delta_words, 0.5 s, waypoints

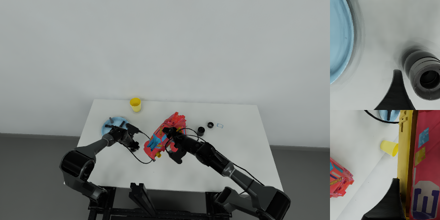R 14 735 375, -61 48 63, -53 -84 13, 64. L -205 963 419, 8 99 14, 86 1 -50, 57. Camera 1023, -1 82 57, 100 1 0

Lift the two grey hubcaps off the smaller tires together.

R right 3 down 6 away 7 tipnear 5 cw 6 tipleft 2 close 14 L right 1 cw 1 close 31
